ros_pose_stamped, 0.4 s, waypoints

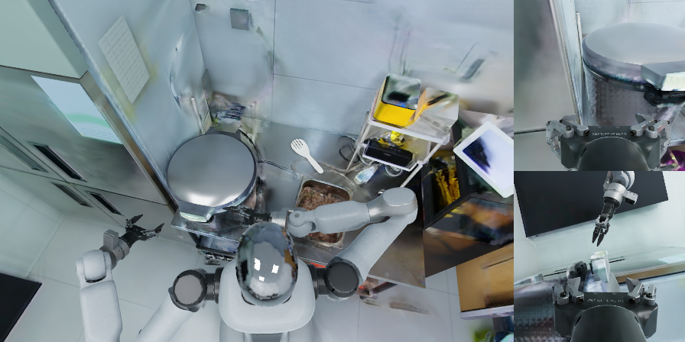R 286 146 327, 21 97 -10, 26 4 97, 79. L 300 451 285, 77 -33 -55, -40 -92 0, 102. Camera -149 11 1374, 52 0 -85, -3 -100 -2
right_pose: {position: {x: 0.2860, y: 0.1456, z: 0.3269}, orientation: {x: -0.167, y: -0.722, z: -0.671, w: 0.013}}
right_gripper: {position: 0.0791}
left_pose: {position: {x: 0.3002, y: 0.4507, z: 0.2853}, orientation: {x: 0.861, y: -0.181, z: 0.465, w: 0.095}}
left_gripper: {position: 0.1018}

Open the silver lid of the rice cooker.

right_pose: {position: {x: 0.2866, y: 0.1808, z: 0.3053}, orientation: {x: -0.094, y: -0.666, z: -0.736, w: -0.077}}
right_gripper: {position: 0.0633}
